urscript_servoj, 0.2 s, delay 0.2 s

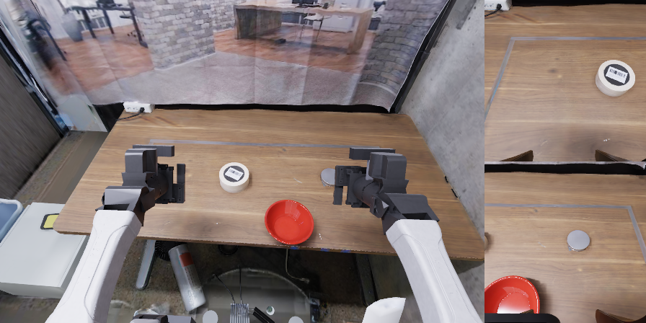R joints 1 73 72 -40 0 0, 344 -246 231, 76 1 -65, 1 -100 1, 74. L joints 1 71 71 -42 0 1, 331 258 224, 74 2 -68, 2 -100 -1, 74. Camera -59 23 824, 65 4 -75, 6 -100 -1
servoj([0.0123, 1.2752, 1.2633, -0.6992, 0.0056, -0.0075]) # right
rq_move(0) # right
servoj([0.0200, 1.2406, 1.2350, -0.7330, -0.0058, 0.0096]) # left
rq_move(0) # left

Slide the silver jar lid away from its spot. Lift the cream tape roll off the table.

servoj([-0.0052, 1.3797, 1.3320, -0.6875, -0.0220, -0.0434]) # right
servoj([-0.0318, 1.3261, 1.2526, -0.6569, -0.0443, -0.0242]) # left
rq_move(47) # left
